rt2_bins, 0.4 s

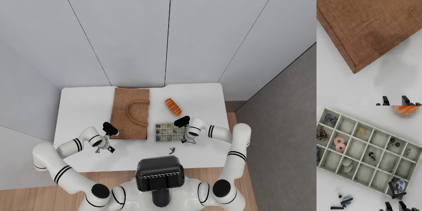R 281 -182 71, 0 0 -100, 41 -91 0, 16. L 244 298 107, 0 0 -100, -63 -78 0, 27. Camera 68 11 1303, 35 -1 -94, -4 -100 0

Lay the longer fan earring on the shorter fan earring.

0 118 143 128 128 129 68 185 128 128 128 128 128 128 141
